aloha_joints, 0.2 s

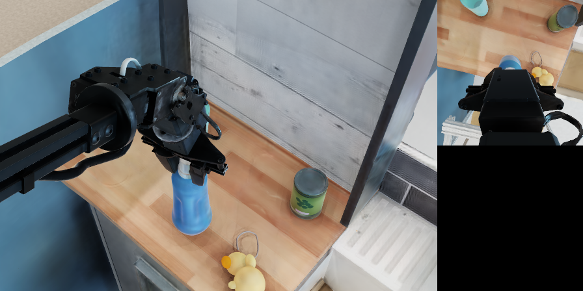R joints 14 -7 30 3 51 -1, 277 74 145, 20 5 -98, 22 -97 0, 23. Camera 30 -177 610, 49 41 -77, 64 -77 0
[0.249, -0.119, 0.527, 0.061, 0.882, -0.021, 0.45]

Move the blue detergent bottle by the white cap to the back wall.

[0.248, -0.108, 0.517, 0.049, 0.888, -0.003, 0.15]
